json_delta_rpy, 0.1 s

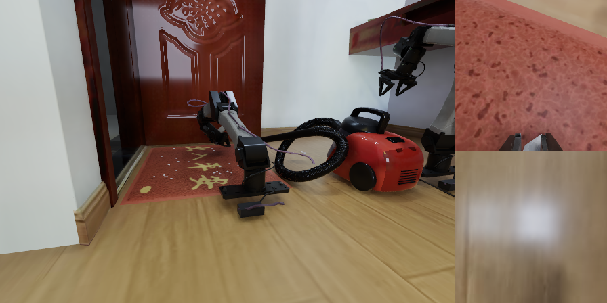R 271 -390 319, 47 1 -89, 2 -100 0, 90. L 584 293 48, 29 -71 -64, -91 -41 4, 9. Camera -569 560 306, 95 -22 -24, -23 -97 0

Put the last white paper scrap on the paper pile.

{"left": {"position": {"x": -1.4, "y": -9.8, "z": 11.9}, "grip": 0.07}}
